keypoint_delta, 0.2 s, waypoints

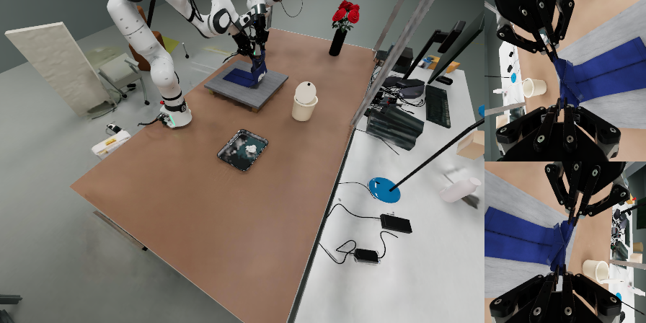R 53 579 1226, 52 85 5, 83 -49 -26, 12. L 122 575 1330, 16 84 -52, -57 51 65, 12. Camera 862, -1 81 59, 100 2 0

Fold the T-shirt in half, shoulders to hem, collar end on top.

R453512514533482484511490490 L464517527523481478508489495
